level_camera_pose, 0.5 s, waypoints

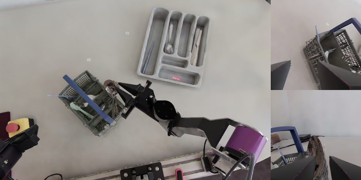R -59 600 176, -83 2 56, 55 23 80, 19. L -320 544 22, 5 75 66, 88 -35 33, 39. Camera 762, 0 96 26, 100 0 0
R485650294417502556555523580019 L420636255505575566588465533039

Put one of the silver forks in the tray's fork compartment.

R485650295417502556555523580020 L420636255505575566588465533040
